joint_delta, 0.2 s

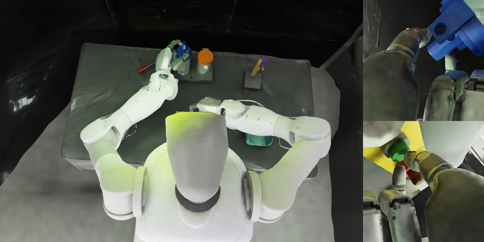R joints 77 -43 -23 97 -87 -11 0, 363 -6 50, -22 47 -85, -90 -43 0, 7, tips -42 -86 194, -41 -99 193, -25 -78 96, -5 -81 91, 14 -87 81. L joints 53 -31 23 82 -77 -41 -25, 622 50 216, 63 -71 -31, 75 66 -1, 33, tips -48 74 196, -47 115 197, -26 76 99, -5 79 94, 13 84 83. Camera -35 50 1285, 29 0 -96, 4 -100 1

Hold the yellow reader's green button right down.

R521478510541514515479501t499501500i500500500m500500500 L493473502533501498492503
